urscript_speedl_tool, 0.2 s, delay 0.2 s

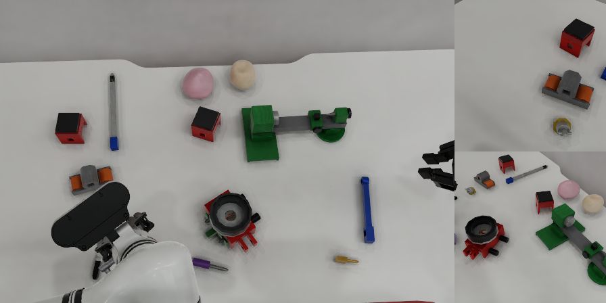R 297 606 278, -61 74 27, 41 0 91, 19. L -171 708 214, -36 82 45, 77 -2 64, 33. Camera 796, 0 90 45, 100 0 0

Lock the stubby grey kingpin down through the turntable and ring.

speedl(in_tool([0.000, 0.000, 0.000, 0.00, 0.00, 0.00]), a=5) # right
rq_move(177) # right
speedl(in_tool([-0.002, -0.001, 0.001, 0.00, 0.00, 0.02]), a=5) # left
rq_move(112) # left
